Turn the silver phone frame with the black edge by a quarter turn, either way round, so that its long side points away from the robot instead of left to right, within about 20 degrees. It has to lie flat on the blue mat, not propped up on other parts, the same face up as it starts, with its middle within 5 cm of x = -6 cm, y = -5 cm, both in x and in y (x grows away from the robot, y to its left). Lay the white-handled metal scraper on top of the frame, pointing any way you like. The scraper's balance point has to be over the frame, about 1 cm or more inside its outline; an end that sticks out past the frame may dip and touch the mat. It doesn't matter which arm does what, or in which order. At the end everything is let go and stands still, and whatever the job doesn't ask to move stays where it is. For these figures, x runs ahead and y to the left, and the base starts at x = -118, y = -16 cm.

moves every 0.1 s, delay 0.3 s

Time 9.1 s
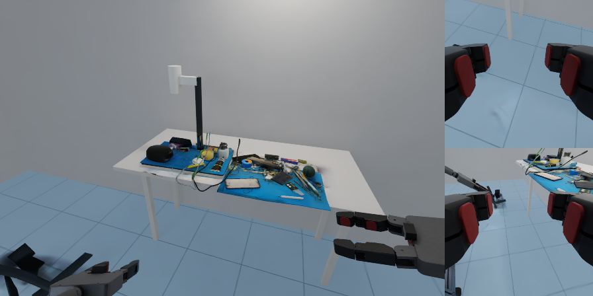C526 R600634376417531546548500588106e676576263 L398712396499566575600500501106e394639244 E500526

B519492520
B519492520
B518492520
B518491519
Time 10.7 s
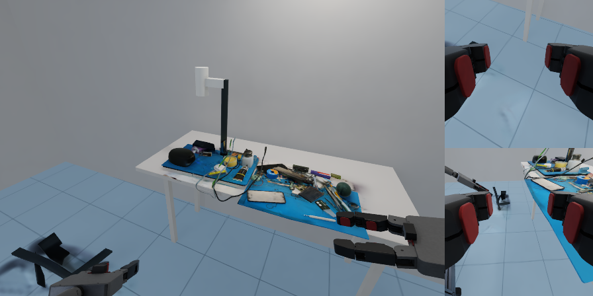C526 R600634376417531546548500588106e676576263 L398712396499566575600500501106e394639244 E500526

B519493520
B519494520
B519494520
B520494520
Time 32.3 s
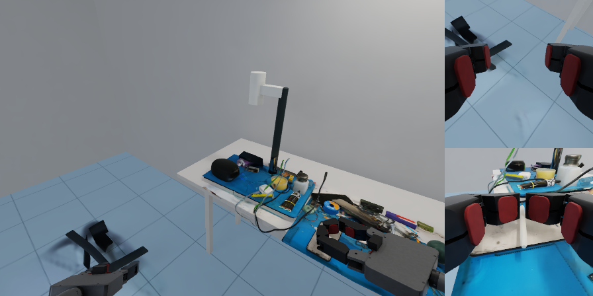C526 R588642387441525577579500561002e679575252 L398713396499567574600501501106e394639244 E500526

R500501500
hold
hold
hold
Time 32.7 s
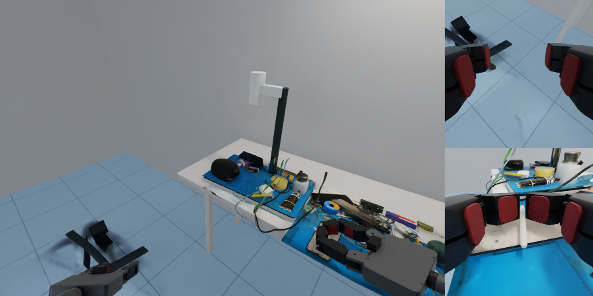C526 R588643388442526577580501560002e678576252 L398713396499567574600501501106e394639244 E500526

hold
R500499500500500499540
R500497500500500500540
R500495500500500500540
R500494500500500500540
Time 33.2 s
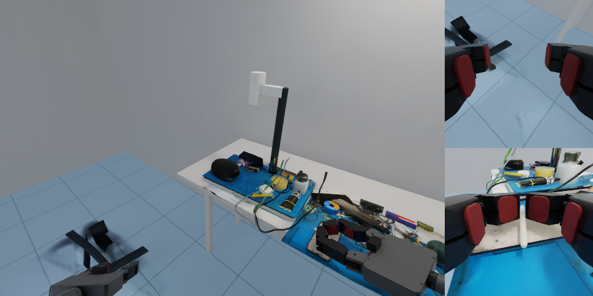C526 R588643388442526577580501560002e679576252 L398713396499567574600501501106e394639244 E500526

R500491500500500500540
R500488500500500500534
R502482498500500500539
R504479496500500500514
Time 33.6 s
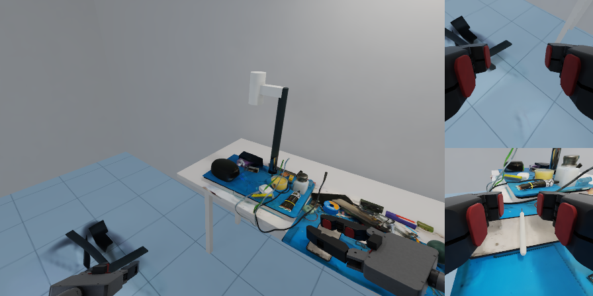C526 R588641388442525577580501560073e679574252 L398713396499567574600501501106e394639244 E500526

R511476487
R517475479
R522479473
R523483471
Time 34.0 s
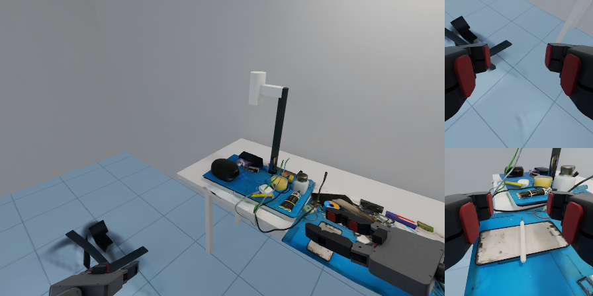C526 R590632385441525577580501560106e680569246 L398713396499567574600501501106e394639244 E500526

R519489476
R514493481
R507497490
R503499497
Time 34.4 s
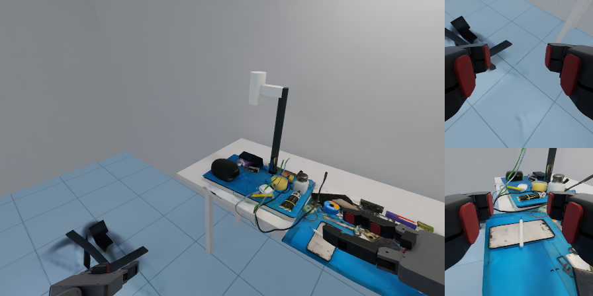C526 R598626376442525577580501560106e681561236 L398713396499567574600501501106e394639244 E500526

hold
hold
hold
hold
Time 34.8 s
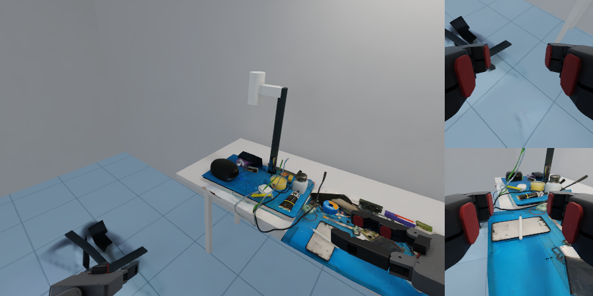C526 R600624372442525577580501560106e680558232 L398713396499567574600501501106e394639244 E500526

hold
hold
hold
hold
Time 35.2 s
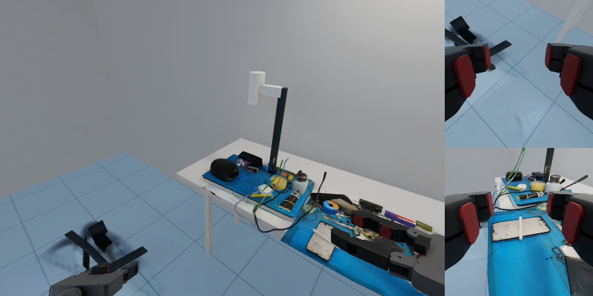C526 R600624372442525577580501560106e680558232 L398713396499567574600501501106e394639244 E500526

hold
hold
hold
hold
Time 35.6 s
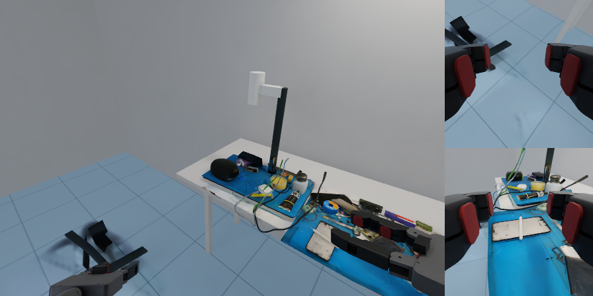C526 R600624372442525577580501560106e680558232 L398713396499567574600501501106e394639244 E500526

hold
hold
hold
hold
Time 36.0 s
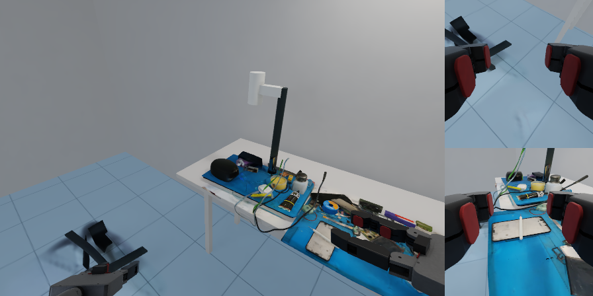C526 R600624372442525577580501560106e680558232 L398713396499567574600501501106e394639244 E500526

done
